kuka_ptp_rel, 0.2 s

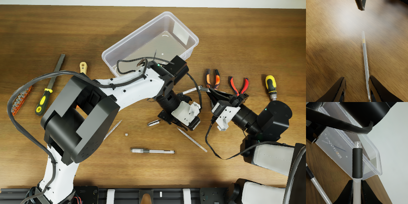R joints -17 85 9 59 -58 -64, 303 -186 141, 72 68 -15, 53 -40 75, 10. L joints -44 125 85 -44 46 88, 222 -121 64, -44 -58 -68, -74 66 -8, 26. Camera 39 -1 747, 36 -1 -93, 1 -100 1

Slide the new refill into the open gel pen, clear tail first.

R: PTP_REL {A1 -0.09, A2 -0.20, A3 -0.13, A4 -0.09, A5 -0.10, A6 -0.05}
R: GRIP(0.0)
L: PTP_REL {A1 -0.32, A2 1.14, A3 -1.32, A4 3.25, A5 0.12, A6 -0.57}
L: GRIP(26.0)
